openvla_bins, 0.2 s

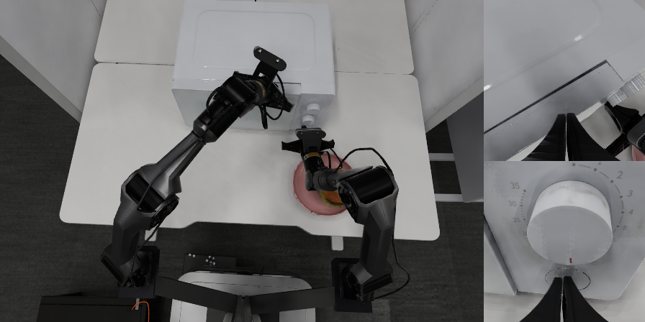R 204 -101 1035, -4 -69 72, 100 -3 2, 0. L 76 -186 806, 36 -27 89, 83 53 -17, 0. Camera 1000, -1 -31 -95

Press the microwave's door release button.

128 125 130 127 128 128 0 128 128 128 128 128 128 0
